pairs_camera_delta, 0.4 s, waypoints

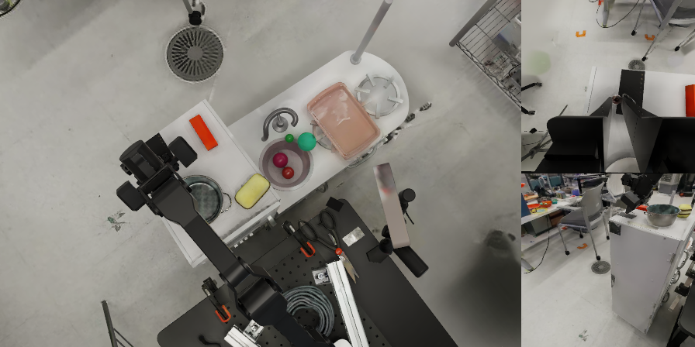R -249 -17 1127, -34 -26 90, 74 -66 9, 12. Camera 1146, 0 -15 -99

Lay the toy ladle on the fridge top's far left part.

position x=+1 y=+1 z=+10 rotation rx=+0.0 ry=+0.0 rz=-0.1 grip=+13
